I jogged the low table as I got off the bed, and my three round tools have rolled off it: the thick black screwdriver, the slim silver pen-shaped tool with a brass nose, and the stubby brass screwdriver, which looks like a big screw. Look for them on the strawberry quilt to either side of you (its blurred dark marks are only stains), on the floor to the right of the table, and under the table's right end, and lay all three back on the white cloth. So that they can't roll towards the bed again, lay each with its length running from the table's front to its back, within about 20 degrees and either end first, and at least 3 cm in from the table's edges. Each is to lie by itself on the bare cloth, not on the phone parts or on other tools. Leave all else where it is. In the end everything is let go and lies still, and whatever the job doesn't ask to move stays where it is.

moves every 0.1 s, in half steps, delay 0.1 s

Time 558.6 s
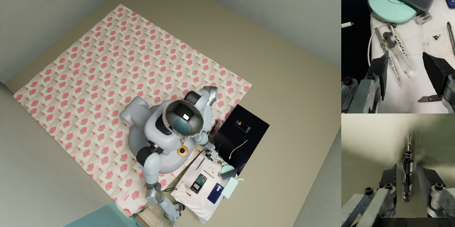C571 R526957186533594512413525541025e469817224 L588878279548576455432499427041e570805400

R500506500
R500500500
R500500500
hold
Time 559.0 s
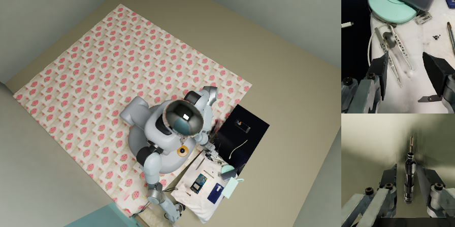C571 R527957186533594512412525541024e470817224 L588878279548576455432499427041e570805400

hold
hold
hold
R494502502500500500493
R490504503500500500493
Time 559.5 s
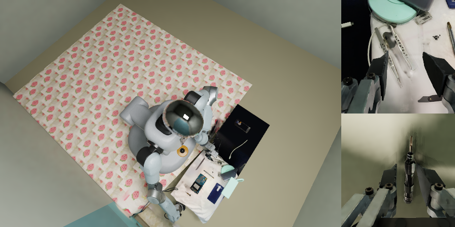C571 R527957186533594512412525541023e470817224 L588878279548576455432499427041e570805400

R491504502500500500477
R494504500500500500480
R494500500500500500487
R494498500498500501487
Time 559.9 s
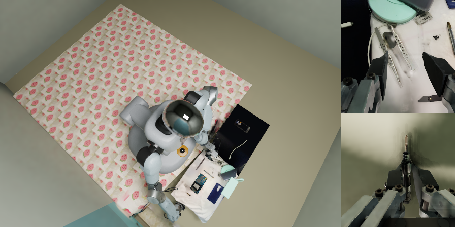C571 R526957186533593512413526541014e470817224 L588878279548576455432499427041e570805400

R492492499500500500487
R493486495
R489472483498498501490
R485458476497494503490
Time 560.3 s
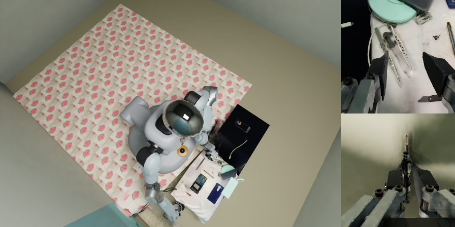C571 R524956186533594513412525541014e465816224 L588878279548576455432499427041e570805400

R471432451494484505490e432470463
R462412430492476509490e432456448
R456394417488468513490
R467384423488464513490
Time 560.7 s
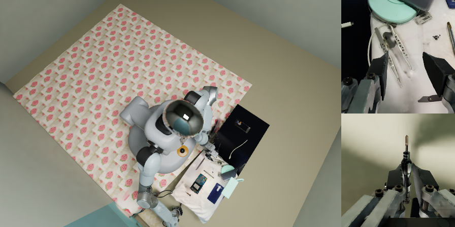C571 R516943176525596513407520529014e453811218 L588878279548576455432499427041e570805400

R484374438488462513490
R493366448486462514490
R514358467482460513490
R523354481480460514490e463428453
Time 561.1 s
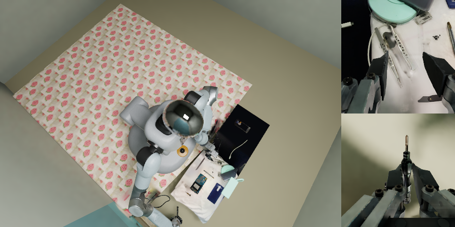C571 R510918164510599508401510503014e444800209 L588878279548576455432499427041e570805400

R545358506482456513490e481434453
R557364517480454514490
R584392547482452510490
R603414565485450507490
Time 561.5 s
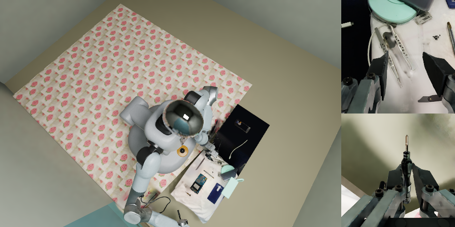C571 R520889165497600494405495470014e444790201 L588878279548576455432499427041e570805400

R617448582492452506490e577498476
R627468584498454504490e596500477
R619494578502458506490
R616510578504460505490
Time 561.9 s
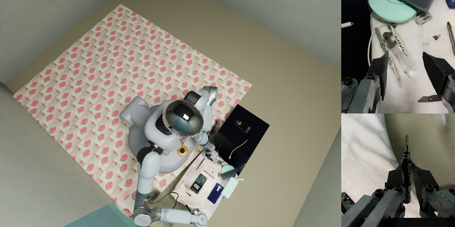C571 R543882181496599491420491441014e459789197 L588878279548576455432499427041e570805400

R589534561502470506490
R565544539501478507490
R531548515501488504490e563472488
R513540502e538480492
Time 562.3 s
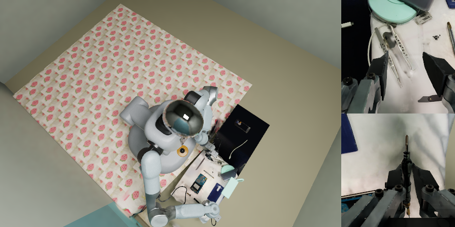C571 R558889192495600493430491429014e475788196 L588878279548576455432499427041e570805400

R497522490
R499508498
hold
hold
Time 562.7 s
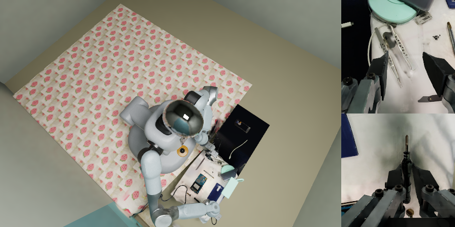C571 R558893191494600492431490428014e480785195 L588878279548576455432499427041e570805400

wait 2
R500506500
R503510500
R501516502e519482494
R497520503e521478490
R495518497498498504504
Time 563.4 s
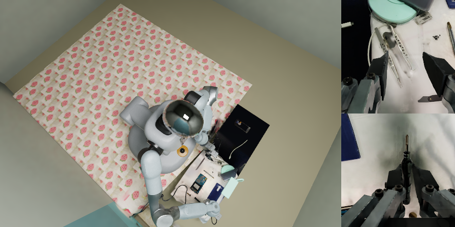C571 R559895191495600492431491428014e481784194 L588878279548576455432499427041e570805400

R494518500
R496516501500500500508
R494514502e511478491
R491508502e512478490
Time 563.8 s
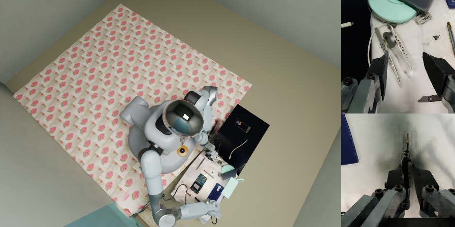C571 R560897192495600492431490428014e483783194 L588878279548576455432499427041e570805400

R494500492
R496500495
R496502498
R496500498
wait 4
R497500500500500503514
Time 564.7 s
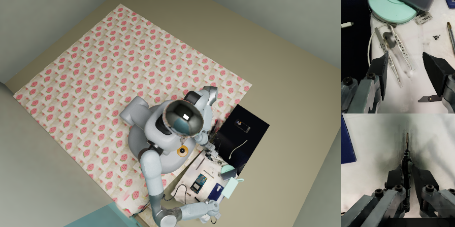C571 R559898191494599492431490428014e484780193 L588878279548576455432499427041e570805400

R497500500500500503508
R501494502500500500510
R501486502e508470488
R490464501496502495509e488456476
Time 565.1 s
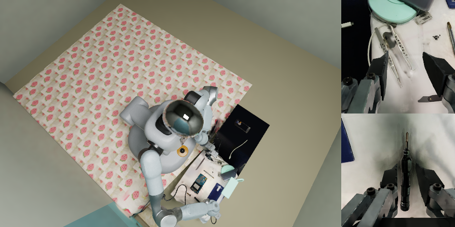C571 R558897192493599492431490429025e483778192 L588878279548576455432499427041e570805400

R482444494489502493507
R461440497488500492513
R452444499490498488510
R458456494496494493509
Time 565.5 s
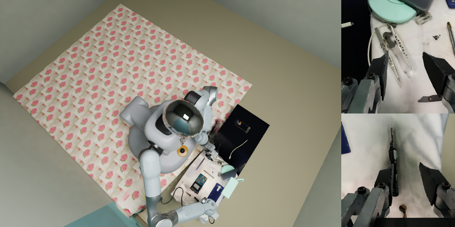C571 R554887189498599485429488431035e477772188 L588878279548576455432499427041e570805400

R472468495503492497505
R493482498502494499500
R497492497e499486496
R501498504e506490498
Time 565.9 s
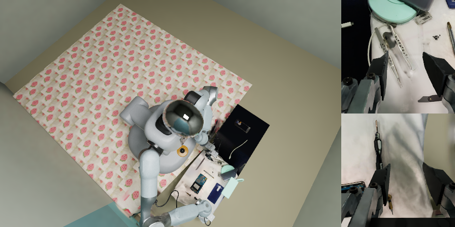C571 R548882187501599484431489428041e469767186 L588878279548576455432499427041e570805400

R503500503
R502500506
R502500506
R504500505
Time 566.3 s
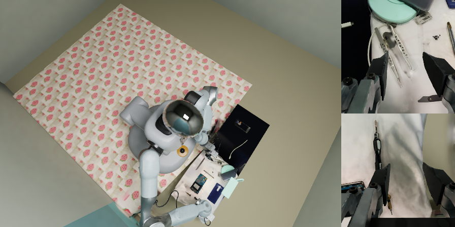C571 R548882187501599484431489428041e469766186 L588878279548576455432499427041e570805400

R504500505
R502500506
R501500504
R503500503
